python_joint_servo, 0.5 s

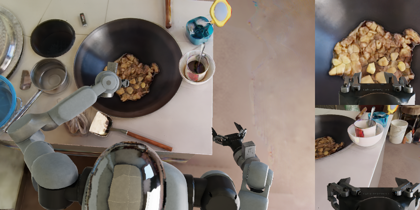R joints -121 72 70 136 19 -33 -38, 292 -331 111, 76 24 -60, 29 -96 -1, 102. L joints 33 -48 24 -101 -110 41 -67, 518 159 -15, 41 -5 -91, -7 -100 2, 54. Camera 4 -45 1211, 31 1 -95, 6 -100 1
right.servo_j([-2.120, 1.260, 1.230, 2.368, 0.339, -0.577, -0.667])
right.gripper.move(0.102)
left.servo_j([0.578, -0.830, 0.421, -1.755, -1.918, 0.708, -1.161])
left.gripper.move(0.054)

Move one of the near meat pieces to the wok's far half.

left.servo_j([0.503, -0.905, 0.532, -1.579, -1.948, 0.684, -1.143])
left.gripper.move(0.044)
